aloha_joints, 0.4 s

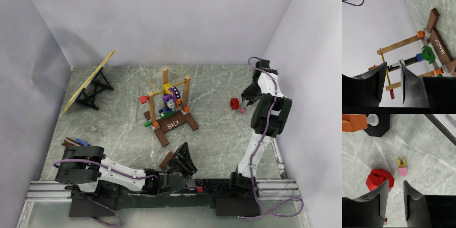R joints -15 122 101 -55 7 38, 427 -425 73, 21 -18 -96, -80 -59 -6, 26. L joints -95 96 43 30 -55 90, 133 -79 174, 78 -58 -22, 2 38 -93, 27. Camera -180 -11 963, 51 -2 -86, -1 -100 1
[-1.650, 1.676, 0.756, 0.522, -0.965, 1.565, 0.31, -0.268, 2.134, 1.761, -0.956, 0.122, 0.655, 0.31]

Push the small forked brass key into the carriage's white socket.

[-1.648, 1.700, 0.787, 0.550, -0.965, 1.572, 0.32, -0.270, 2.147, 1.765, -0.991, 0.153, 0.640, 0.31]
